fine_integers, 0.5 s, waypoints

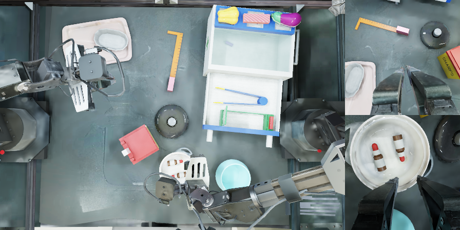R -114 -73 76, 27 18 -94, 96 -2 27, 26. L 128 139 200, 13 -63 -76, -98 -19 -1, 0. Camera 1 -1 861, 6 -3 -100, 0 -100 3
-11393,-7277,7569,21468,21493,5034,2583,12841,13912,19980,20016,-16611,7396,0

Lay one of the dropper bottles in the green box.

-11866,-4937,7236,20370,22879,5135,2518,12828,13915,19548,20080,-16630,7305,0
